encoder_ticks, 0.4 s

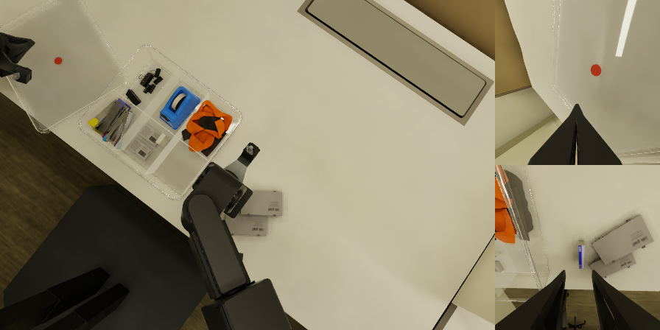R joints -57 34 83 -94 -80 -59 71, 430 -172 76, -1 2 -100, 1 -100 -2, 40. L joints 7 -53 -21 92 -26 -35 -17, 431 412 53, 70 1 -71, -71 0 -70, 0. Camera 432 -232 832, 10 7 -99, 60 -80 0
1399,2434,2987,975,1143,1376,2852,40,2123,1445,1808,3093,1756,1654,1853,0

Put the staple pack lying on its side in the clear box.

1399,2436,3002,988,1135,1390,2824,40,2123,1445,1808,3093,1756,1654,1853,0
